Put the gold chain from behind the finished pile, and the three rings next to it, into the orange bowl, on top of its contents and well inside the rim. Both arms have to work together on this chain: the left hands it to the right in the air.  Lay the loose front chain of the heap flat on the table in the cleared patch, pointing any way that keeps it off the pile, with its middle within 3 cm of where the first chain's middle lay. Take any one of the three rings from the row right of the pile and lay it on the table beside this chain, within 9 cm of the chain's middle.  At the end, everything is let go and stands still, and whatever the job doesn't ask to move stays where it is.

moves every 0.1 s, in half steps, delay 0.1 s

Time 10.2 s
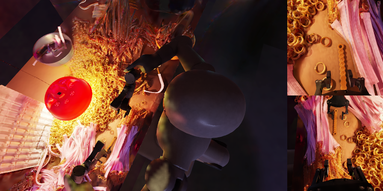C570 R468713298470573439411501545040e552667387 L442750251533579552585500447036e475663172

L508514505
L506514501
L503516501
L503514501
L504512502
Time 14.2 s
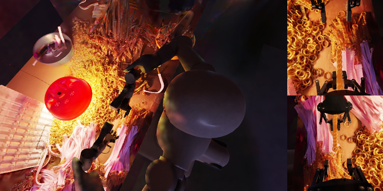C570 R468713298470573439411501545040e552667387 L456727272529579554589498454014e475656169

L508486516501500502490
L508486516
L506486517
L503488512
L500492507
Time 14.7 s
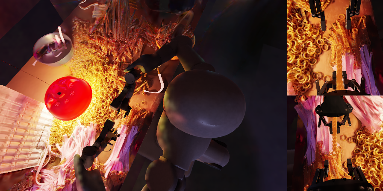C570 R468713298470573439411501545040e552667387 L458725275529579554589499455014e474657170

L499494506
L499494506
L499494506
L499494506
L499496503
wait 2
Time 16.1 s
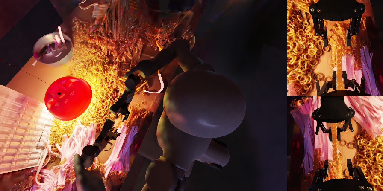C570 R465718291466570437412499548040e550672384 L458725275528579554589499454013e474657170

R495518480
R496516486
R495514489
R495514489
R495514489497502499500
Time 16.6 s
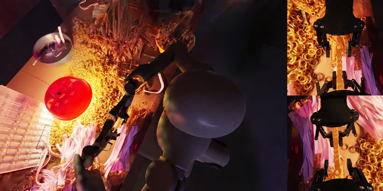C570 R463722287465569437413500549040e548676381 L458725275528579554589499454013e474657170

R498510492
R499510494
R495510491
R497510495
R501506497500500500467
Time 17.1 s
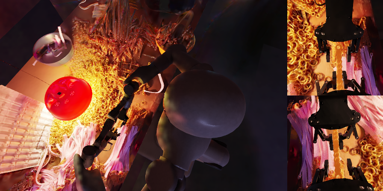C570 R462724285464568436413500549040e547677380 L458725275528579554589499454013e474657170

R502504499500500500467
R502502499500500500479
R500502500500500500494
R500502500500500500494
R502502499500500500494
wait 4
L500500500500498500524
L500498500500498500524
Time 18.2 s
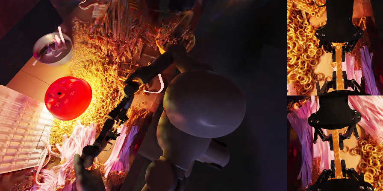C570 R462724285464568436413500549014e546678380 L458724276528579555589499455017e474657170

L500500500500500500518
hold
hold
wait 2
R503498512 L492490484
R509496523502500499490 L486480469
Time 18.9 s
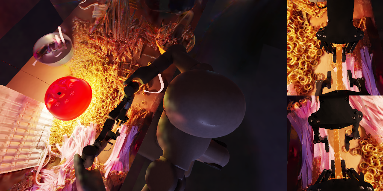C570 R463724285465568436413500549014e548677381 L458724275529579554589499454035e475656169

R518492545505502497490 L473468456
R525488560507504496490 L470462448
R526488569507506496490 L467464443501496502500
R525488567507506496490 L470468441500494500500
R523488568507508496490 L473476437498494501500
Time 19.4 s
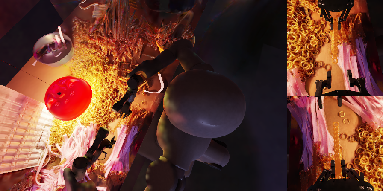C570 R468723297465572440414501551014e555672385 L453717263529579555589499455035e480651164

R523486568507510496490 L475480436499492503500
R523486568506510494490 L477486432498490501500
R523486568506510494490e550480512 L478492429498490501500
R520488570507514496490e550480509 L480496430498490501500
R523490568506514494490 L484498428497490499500
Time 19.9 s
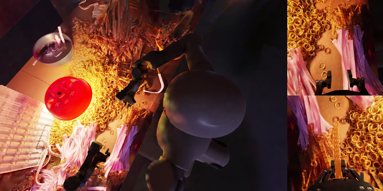C570 R475719315463577448420502559014e568664390 L446712244523580556593500462035e490644158

R523490568506514494490 L485500430497490499500
R521486569505514497490 L484500428497488499500
R520486570505514497490 L485500427497488499500
R520488567506514494490 L484500428498488501500
R522488566506514494490 L485500430498490501500
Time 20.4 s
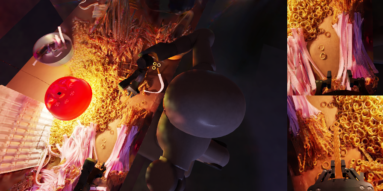C570 R481717332462581456427503569014e581656391 L442712227517581557596500471035e498638155

R523486568505514497490 L486500428497490499500e518468498
R526486569505514497490 L485500430497488499500e514466501
R527488566503514498490 L483502426496488500500
R528488565503514498490 L490502457497492499500
R531490565503512498490 L498500485
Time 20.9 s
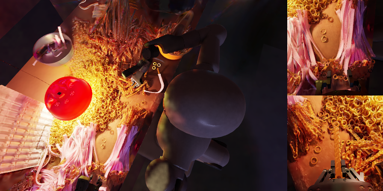C570 R487714349459584464436502577013e592648390 L438711210512582556598500479035e502633154

R532492563503512498490
R533492564502514496490
R536492562502512499490
R537492564502512499490
R542496564501512497490 Le495486503
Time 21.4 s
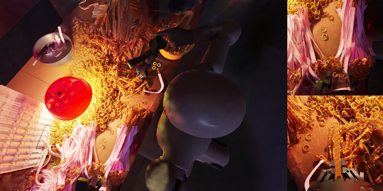C570 R496711364457585470444501583014e603639385 L438711210512582556598500479035e502632154

R541496562500512500490 Le495486503
R542496561500512500490
R542496561502512499490
R542496561500512500490e524452474
R546498559500512500490e522452475
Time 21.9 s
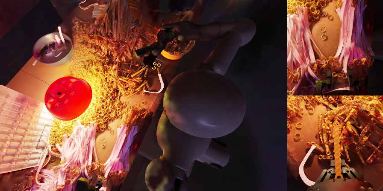C570 R504710378454585474451500587014e611631380 L438712210513582556598499479035e502631155

R549502561501512497490
R547498558498512501490
R547496558499512503490
R549498557500512500490 Le496486505
R547498558498510501490 Le494484506
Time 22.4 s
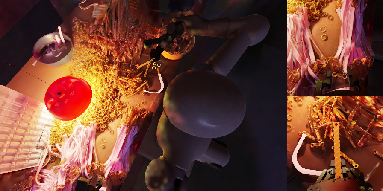C570 R517709393450584479461500592014e616622374 L438711211512582557598500479035e502630155

R547496558499510503490 L502504496
R549498557499512503490
R550496554499510503490
R549496557499510503490
R549496557499510503490
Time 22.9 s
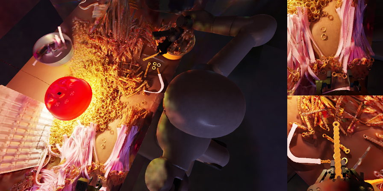C570 R529709407446583482468500595014e618619370 L438712210513582556598499479035e501629155

R549496557499510503490
R548494555499512503490e510510494
R548494555499512503490e510512496 Le496486505
R546494556500510504490 Le494486506
R547496558499510503490
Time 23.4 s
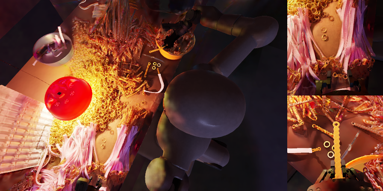C570 R541708420443581486476500597014e620620369 L438712210513582556598499479035e501627156

R548498555498510504490
R547498553499510506490
R549500552500510504490
R549500549500510504490
R551500548499510506490
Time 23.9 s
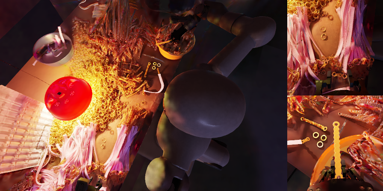C570 R553707433439579490484500599014e619622371 L438712210513582556598499479035e500627156

R554504549499512506490
R553506547499512506490 Le496486505
R555508544499512506490 Le494486506
R557510543500514507490
R558514537500514507490
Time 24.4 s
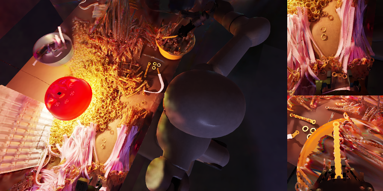C570 R567709445434575496495501600014e617626374 L438712210513582556598499479035e500625156

R557514531500514507490e486512516
R538510519500508504490e488506512
R536518513500506500490
R528516515499508503490
R527516514499506503490
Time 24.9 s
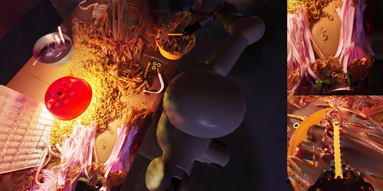C570 R577712450430572502504501600014e615630377 L438712210513582556598499479035e500625157

R522512512499504503490
R514508508 Le496488505
R509508504501502502490 Le494488506
R505510504
R505514504
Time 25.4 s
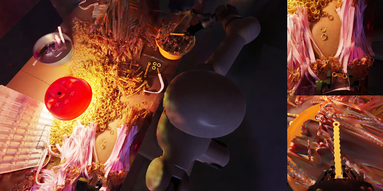C570 R581715452429570504507501600014e613633379 L438712210513582556598499479035e499624157

R504512502
R504512502
R501512502
R500506500500502500529
R498500501501502502529
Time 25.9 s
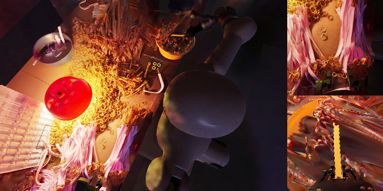C570 R581718452429570504507501600016e612635380 L438712210513582556598499479035e499624157

R501498502501500502523
R503498501500500500505
hold
hold
hold
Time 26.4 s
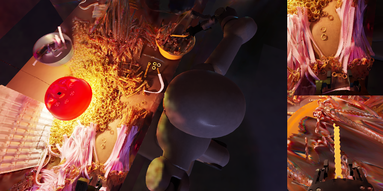C570 R581717452429570504507501600041e612634379 L438712210513582556598499479035e499623157

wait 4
R500484500
R500468500
R483462484502494492500
R468466468501488483500
R454472456502482480489
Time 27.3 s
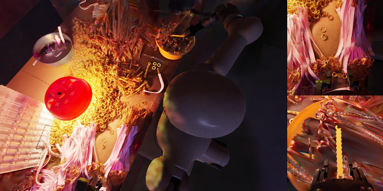C570 R579711449434575502504500600041e615628376 L438712210513582556598499479035e499623157

R451486451501480476489
R448494445501480476488
R448494445501482478493
R449496444501484483493
R449500447502484487500
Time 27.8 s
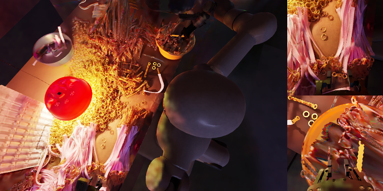C570 R567710437451587495488500599025e617617370 L438712210513582556598499479035e499623157

R450504446501486490500e493474493
R449504447500488493500e494480494
R453506447499490494500
R449508447499490498500
R450508446500492500500
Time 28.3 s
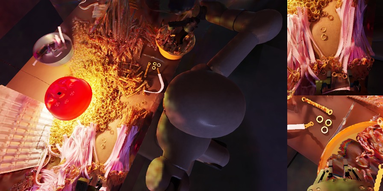C570 R555711424457590490478500598023e617613368 L438712210513582556598499479035e499623157

R451508448498492501500
R451508448498492501500e509512499
R450510449500492500500e510516501
R443508446499492503500
R443508446499492503500
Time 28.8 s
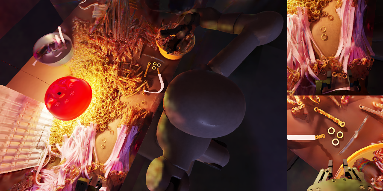C570 R543714411458590488473501596023e618614368 L438712210513582556598499479035e499623157

R446508446499490503500
R446506446499490503500
R446508446499492503500
R445508445499492503500e499528514
R446508444498492504500e499530517
